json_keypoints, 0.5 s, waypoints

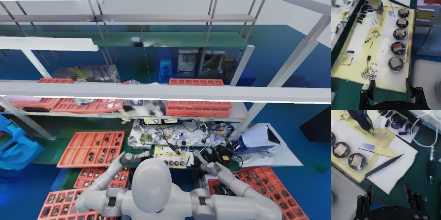R 335 -289 73, 44 37 -82, 63 -78 -1, 59. L 346 106 82, 19 -73 -65, -97 -24 -2, 59. Camera -56 -49 1276, 65 3 -76, 3 -100 -1
{"right": {"points": [281.7, -333.2, 171.6, 310.1, -258.5, 73.7, 359.9, -320.1, 73.1]}, "left": {"points": [322.2, 193.9, 160.6, 307.3, 96.5, 81.6, 383.8, 115.4, 83.1]}}

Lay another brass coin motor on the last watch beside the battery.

{"done": true}
